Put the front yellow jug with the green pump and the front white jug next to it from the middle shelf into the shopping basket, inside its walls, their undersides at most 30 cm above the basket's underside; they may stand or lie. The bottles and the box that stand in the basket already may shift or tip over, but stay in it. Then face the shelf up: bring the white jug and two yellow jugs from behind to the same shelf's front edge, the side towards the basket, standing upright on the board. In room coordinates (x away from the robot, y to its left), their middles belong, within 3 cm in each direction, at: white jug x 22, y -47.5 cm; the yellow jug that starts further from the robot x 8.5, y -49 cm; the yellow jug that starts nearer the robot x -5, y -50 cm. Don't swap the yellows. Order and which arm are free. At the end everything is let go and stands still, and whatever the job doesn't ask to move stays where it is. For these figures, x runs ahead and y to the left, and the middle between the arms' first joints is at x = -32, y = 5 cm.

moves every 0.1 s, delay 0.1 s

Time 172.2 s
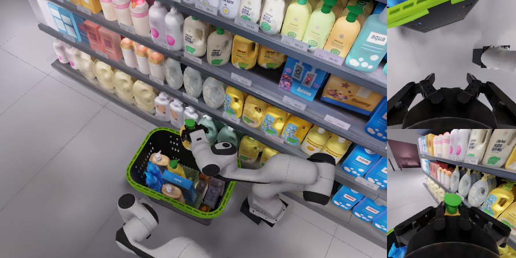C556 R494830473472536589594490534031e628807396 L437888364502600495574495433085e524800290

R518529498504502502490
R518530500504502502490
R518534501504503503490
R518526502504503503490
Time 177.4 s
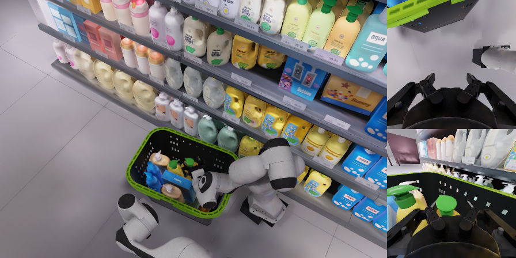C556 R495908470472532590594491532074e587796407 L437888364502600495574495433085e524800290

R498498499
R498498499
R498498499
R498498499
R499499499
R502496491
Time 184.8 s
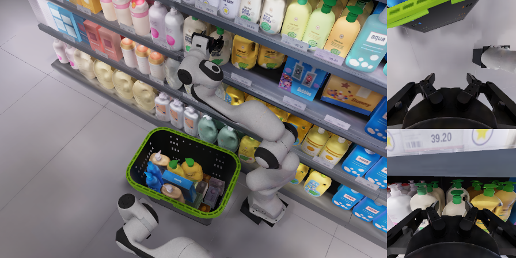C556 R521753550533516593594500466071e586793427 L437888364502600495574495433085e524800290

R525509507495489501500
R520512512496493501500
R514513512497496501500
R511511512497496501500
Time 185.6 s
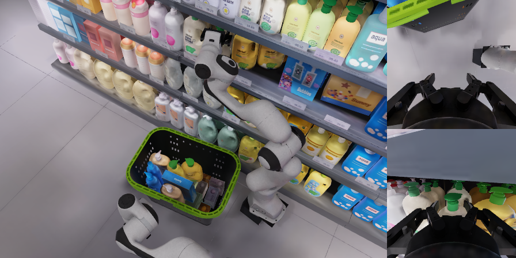C556 R528754559523519595597500476071e590793424 L437888364502600495574495433085e524800290

R507504507498498501500
R506502504
R506500502
R506499501
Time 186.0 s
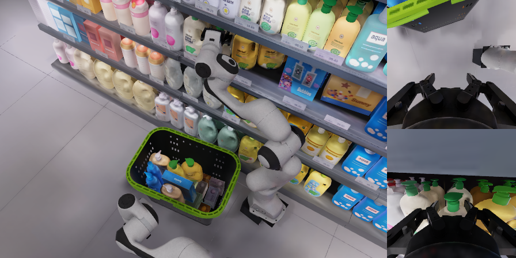C556 R528756561524520595597499476071e590793425 L437888364502600495574495433085e524800290

R506499501
R506499501
R506500500
R505500499
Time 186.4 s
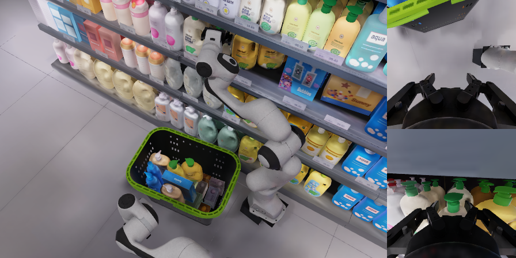C556 R528756562522521595597500477071e590793425 L437888364502600495574495433085e524800290

R504499497
R503499495
R502499495
R501500496
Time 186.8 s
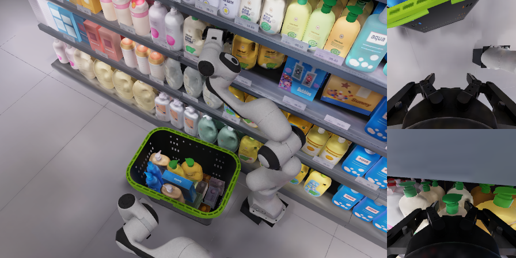C556 R529755562521521595598500478071e590793424 L437888364502600495574495433085e524800290

R501502497
R501504499500500499460
R500505499500500499460
R500504499500500499460
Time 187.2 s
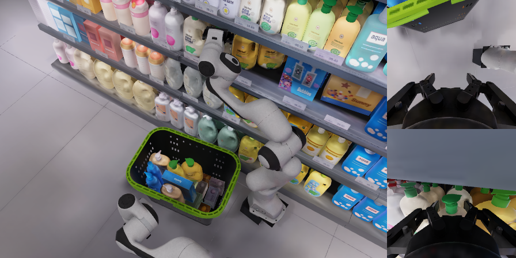C556 R529755561521521595598500478054e591793424 L437888364502600495574495433085e524800290

R500502499500500500463
R501500499500500500480
R501499500500500500486
R501499500500500500486
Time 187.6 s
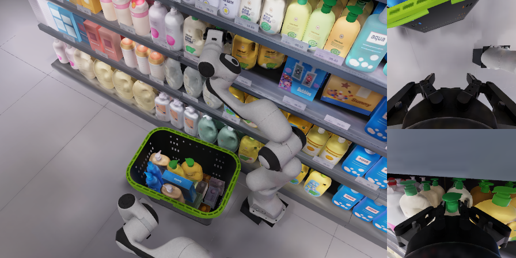C556 R529756561521521595598500478031e591793423 L437888364502600495574495433085e524800290

R501499500500500500486
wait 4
R501495500
R501491500
R501489500
R501487500
R501487500
R501487501
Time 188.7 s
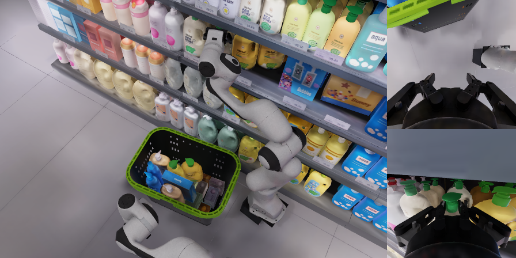C556 R529756561521522595598499479031e591793423 L437888364502600495574495433085e524800290

R501487501
R501487501
R501487501
R501487501
R500487501
R499487501
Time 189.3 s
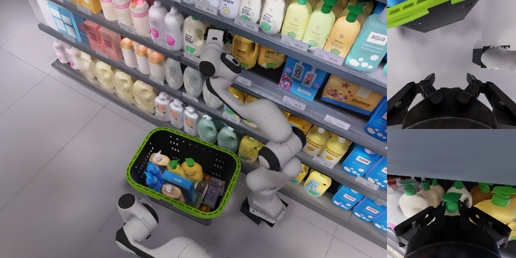C556 R530756561521523595598499478031e591793423 L437888364502600495574495433085e524800290

R498488501
R496488502
R496491502
R496494502
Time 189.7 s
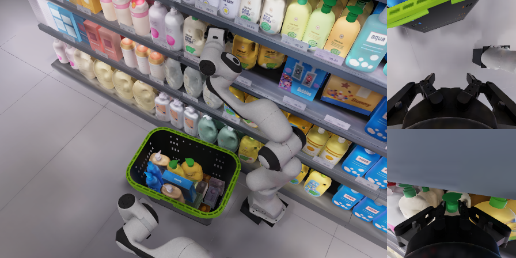C556 R530754561521522595598500478031e591793424 L437888364502600495574495433085e524800290

R496498502
R497500501
R498501500
hold
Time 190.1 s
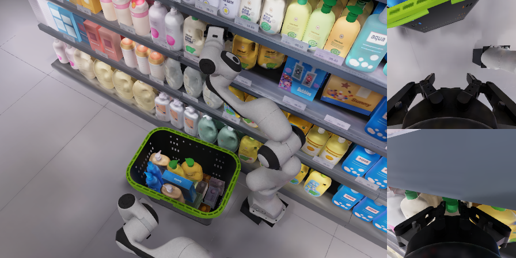C556 R529753561521522595598500479031e590793425 L437888364502600495574495433085e524800290

R500499498
R501498498
R501499499
R502499499
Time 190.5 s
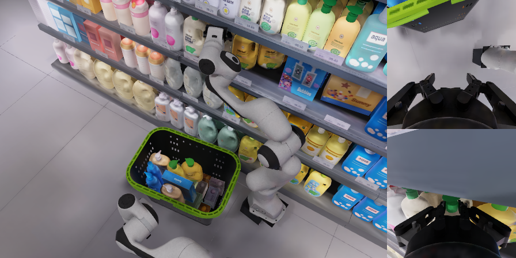C556 R529753561521522595598499479031e590793425 L437888364502600495574495433085e524800290

R502500499
R502500499
hold
R496498491503501499490
R491496483506501497490
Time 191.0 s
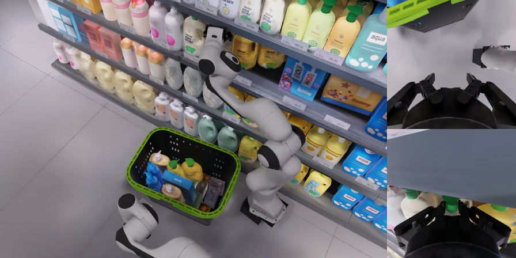C556 R529752561521521595598499479031e590793425 L437888364502600495574495433085e524800290

R484493472511500494490
R478493463514500492490
R477493455515500491490
R479492452515500490490
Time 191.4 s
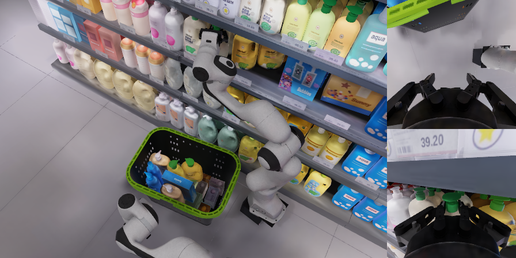C556 R522748554522507597598496478031e590793422 L437888364502600495574495433085e524800290

R483491451510501493490
R486488453505502496490
R491489461502502498490
R491487463499502500490
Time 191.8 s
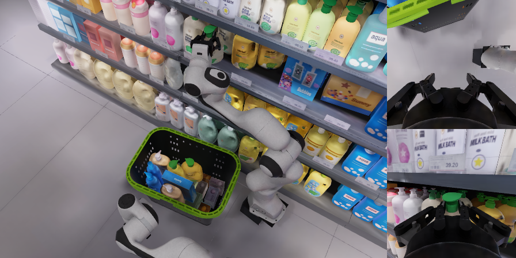C556 R515744541522498598597493478031e590794417 L437888364502600495574495433085e524800290

R489486463496501501490
R488486464493501501490
R486493461491500502490
R485501459490499502490
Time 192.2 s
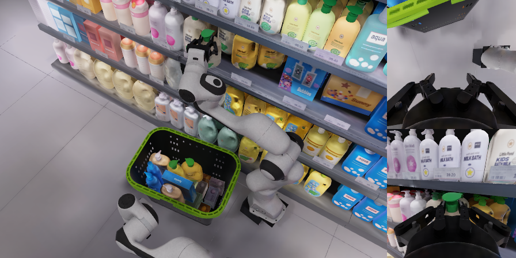C556 R512739528524500597597496476031e589794414 L437888364502600495574495433085e524800290

R484509459490499502490
R486512470491499501490
R490519471491500500490
R494525471491500500490
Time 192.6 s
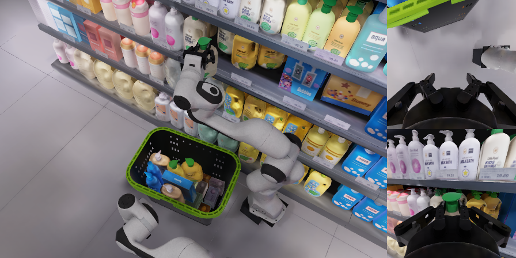C556 R508740516524507597597499476031e589794413 L437888364502600495574495433085e524800290

R497530468491501500490
R499526472492501500490
R504532472494502500490
R508538473494503500490
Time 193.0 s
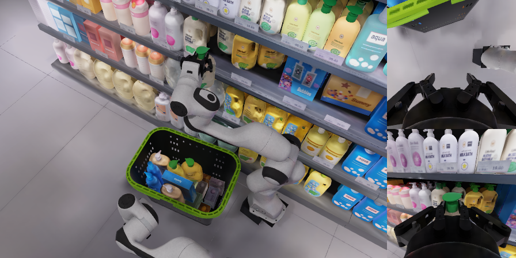C556 R507745508525513596597499475031e589795411 L437888364502600495574495433085e524800290

R512546473494505500490
R512542477495504500490
R514545477496505499490
R516547477496505499490
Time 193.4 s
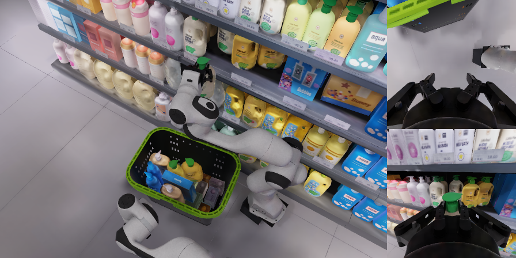C556 R508754502527519594596500472031e592796407 L437888364502600495574495433085e524800290

R518551476496506500490
R517545480496505499490
R518545479496505499490
R519546478496505499490
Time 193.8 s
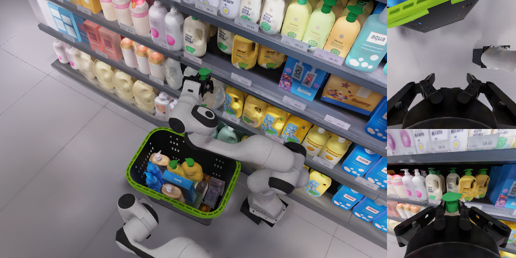C556 R510764496531522593595500468031e595797402 L437888364502600495574495433085e524800290

R521550476495506500490
R519544480496506499490
R520545479496506499490
R521546478496506499490
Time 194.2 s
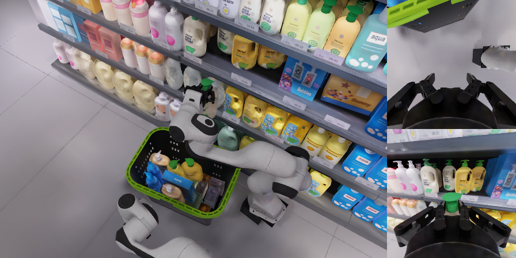C556 R513776489535526590593500464031e598799398 L437888364502600495574495433085e524800290

R523550477495506500490
R521543480496506500490
R522544479496506500490
R523546478496506500490
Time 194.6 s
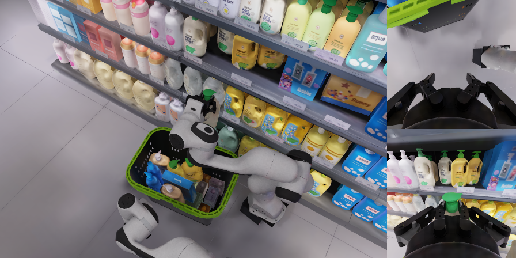C556 R515786484537529588592500461031e601800395 L437888364502600495574495433085e524800290

R525550476495507500490
R523543480496506499490
R524544479496507499490
R525545479496507499490
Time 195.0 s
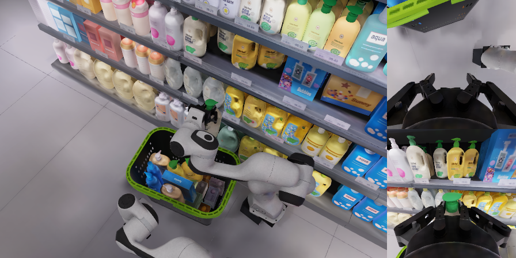C556 R518797477540533585590500457031e603802392 L437888364502600495574495433085e524800290

R526549477495508500490
R525542481496507499490
R525543480496507499490
R527544479496507499490
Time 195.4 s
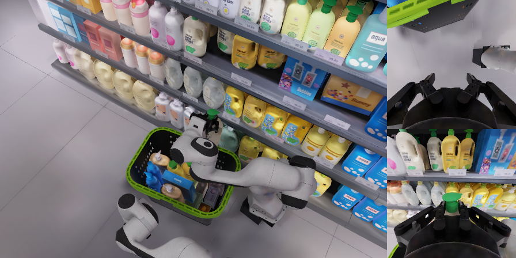C556 R520807472543536583589500454031e605803390 L437888364502600495574495433085e524800290

R528548477495508500490
R527542480496507500490
R526543481496507499490
R526545482497507499490
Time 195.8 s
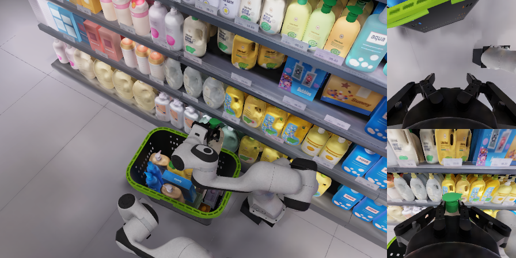C556 R523819466546540579587499450031e607805388 L437888364502600495574495433085e524800290

R527550482496508499490
R526544485497507499490
R525546487497506499490
R525547489498506499490
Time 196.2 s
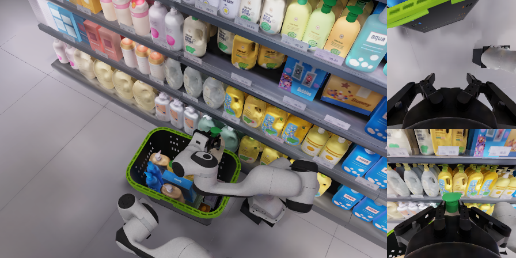C556 R525830462548542577585498448031e609805387 L437888364502600495574495433085e524800290

R524552489497506499490
R522544492498505499490
R521546495498505499490
R519548497499504499490
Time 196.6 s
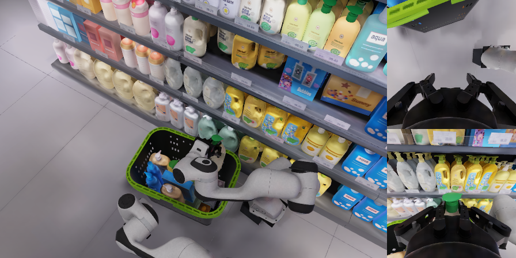C556 R526842459549543575584498446031e610806387 L437888364502600495574495433085e524800290

R519553498499504500490
R519546498499504499490
R519547499499505499490
R519549499498505498490
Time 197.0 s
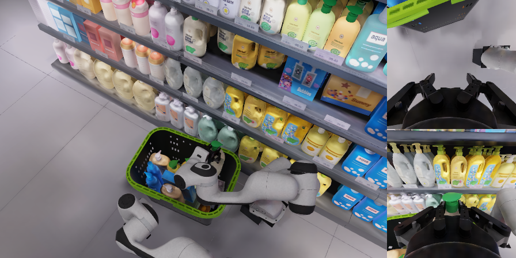C556 R526854458549543576585499447031e609806386 L437888364502600495574495433085e524800290

R518554499498505499490e495505491
R517547500498505498490e494504493
R517549502498506498490
R517550503498507498490
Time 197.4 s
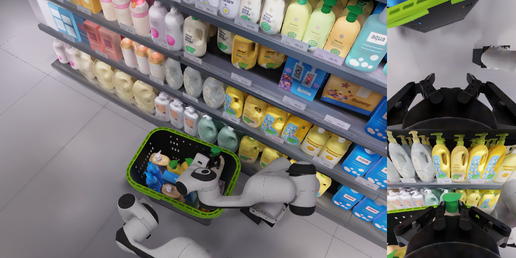C556 R526865456547543577585499448031e609807385 L437888364502600495574495433085e524800290

R517555503498507498490
R518547503498507497490
R519549503498507497490
R520550503498508497490
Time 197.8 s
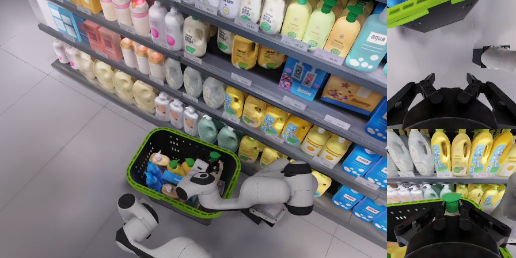C556 R526878456546543577586499449031e604806386 L437888364503600495574495433085e524800290

R520554503498508498490
R521546503498508497490
R522547503498508497490
R523548503498509497490
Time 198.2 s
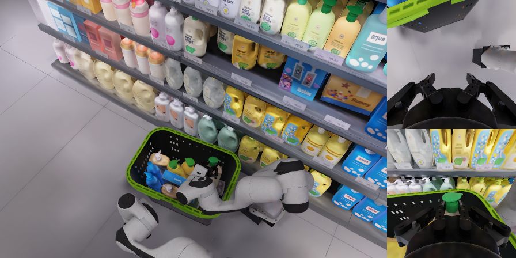C556 R525890455545544577586500450031e599804387 L437888364503600495574495433085e524800290

R523553503499509497490
R524545503499509497490
R527546507497509497490
R530545511495509498490
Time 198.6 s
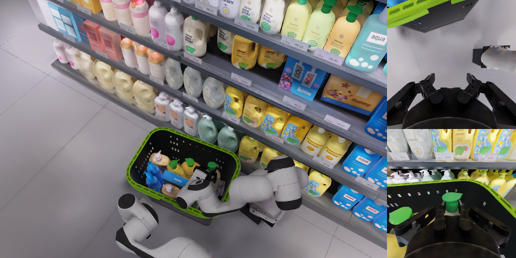C556 R524904454545545577586500450031e590803390 L437888364503600495574495433085e524800290

R531540513495509498490
R535531520492509500490
R537523524490509501490
R536514522491508501490
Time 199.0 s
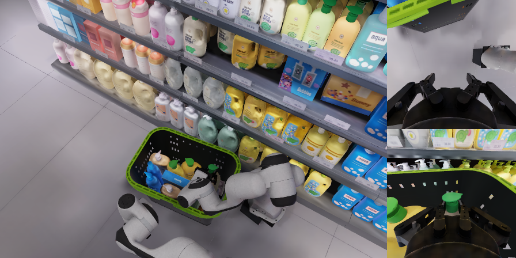C556 R526913458545552573586498449031e587802393 L437888364503600495574495433085e524800290

R535513521491507501490
R534511518491506500490
R533510517492506500490
R533508516493506500490
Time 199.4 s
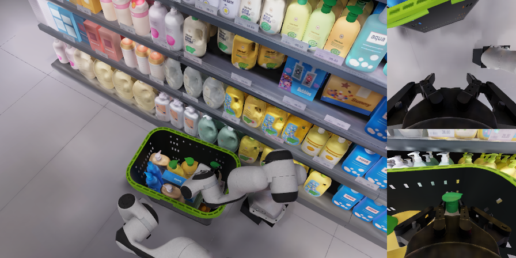C556 R528915462543559568586497448031e589800395 L437888364503600495574495433085e524800290

R531507513494506499490
R531505512495506499490
R531505511495506499490
R531506512495506500490
